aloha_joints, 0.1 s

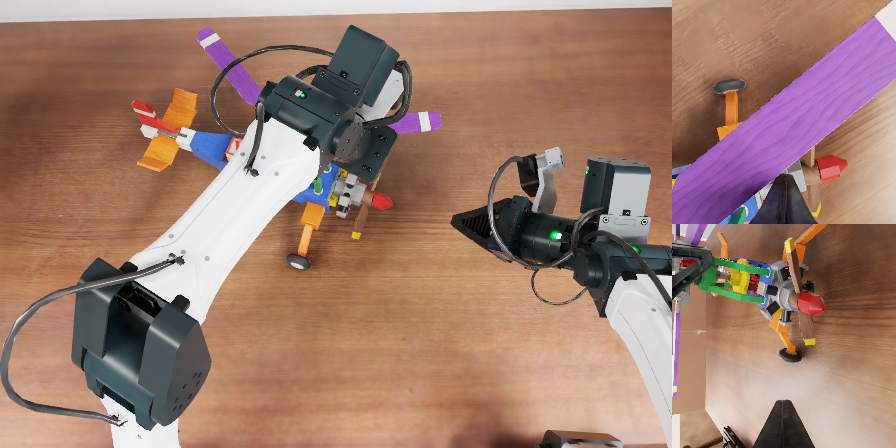R joints -5 75 42 -23 -52 26, 301 -140 173, 42 76 -49, 0 -54 -84, 0. L joints -34 113 104 -55 -1 0, 404 -18 186, 36 -24 -90, -55 -84 0, 0. Camera 24 20 904, 36 0 -93, -3 -100 -1
[-0.589, 1.979, 1.817, -0.953, -0.009, -0.001, 0.00, -0.091, 1.301, 0.738, -0.394, -0.916, 0.458, 0.00]

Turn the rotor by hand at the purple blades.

[-0.568, 2.043, 1.946, -1.038, -0.006, 0.001, 0.00, -0.091, 1.301, 0.738, -0.394, -0.916, 0.458, 0.00]
